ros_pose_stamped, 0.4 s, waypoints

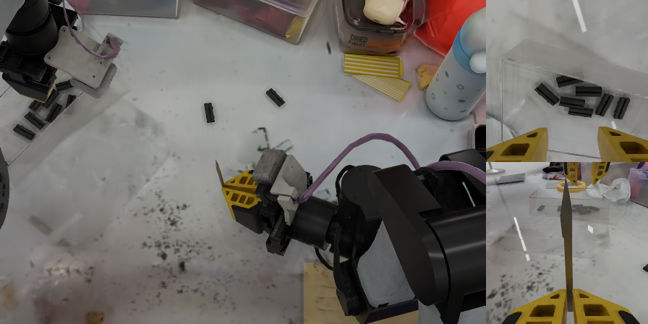R 300 -30 59, 43 88 -19, 90 -44 -2, 4. L 454 201 76, -1 -1 -100, -93 36 0, 35. Camera -2 0 866, 39 -5 -92, -3 -100 4
right_pose: {position: {x: 0.2999, y: -0.0302, z: 0.0591}, orientation: {x: -0.660, y: -0.402, z: -0.534, w: 0.343}}
right_gripper: {position: 0.0036}
left_pose: {position: {x: 0.4541, y: 0.2007, z: 0.0763}, orientation: {x: 0.566, y: -0.824, z: 0.000, w: 0.004}}
left_gripper: {position: 0.0349}

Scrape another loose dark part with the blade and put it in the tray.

right_pose: {position: {x: 0.2999, y: -0.0302, z: 0.0591}, orientation: {x: -0.660, y: -0.402, z: -0.533, w: 0.343}}
right_gripper: {position: 0.0000}
left_pose: {position: {x: 0.4431, y: 0.1246, z: 0.0760}, orientation: {x: 0.646, y: -0.764, z: -0.003, w: 0.009}}
left_gripper: {position: 0.0393}
